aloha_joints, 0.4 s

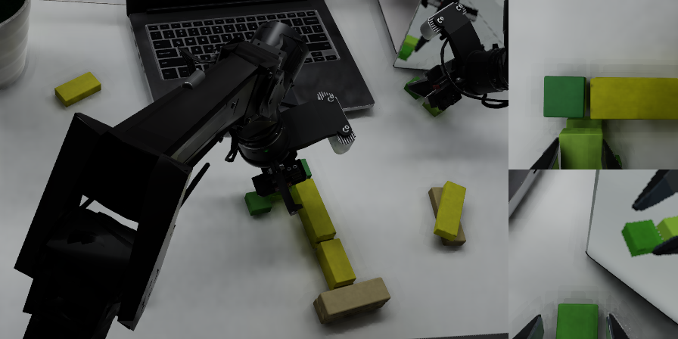R joints 0 145 126 -37 -24 -32, 614 -235 27, 48 40 -78, 63 -78 -1, 42. L joints -29 128 106 -47 16 44, 422 11 39, 11 -41 -91, -97 -25 0, 26. Camera -8 200 708, 54 -19 -82, -7 -98 19
[-0.510, 2.238, 1.846, -0.828, 0.274, 0.774, 0.30, 0.008, 2.529, 2.204, -0.645, -0.423, -0.552, 0.48]

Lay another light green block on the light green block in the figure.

[-0.515, 2.253, 1.842, -0.810, 0.270, 0.764, 0.18, 0.015, 2.554, 2.212, -0.615, -0.408, -0.535, 0.47]
